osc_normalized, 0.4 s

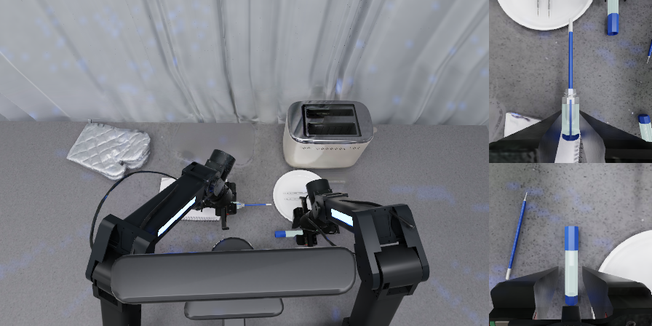R 294 -173 25, -1 31 -95, 100 -2 -1, 31. L 367 8 104, 5 -28 -96, -100 1 -6, 18. Camera 70 -19 929, 47 -1 -89, -6 -100 -2

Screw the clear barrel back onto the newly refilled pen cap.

[-0.004, 0.000, -0.049, 0.000, 0.000, 0.000, 0.24, 0.000, 0.000, 0.000, 0.000, 0.000, 0.000, 1.00]
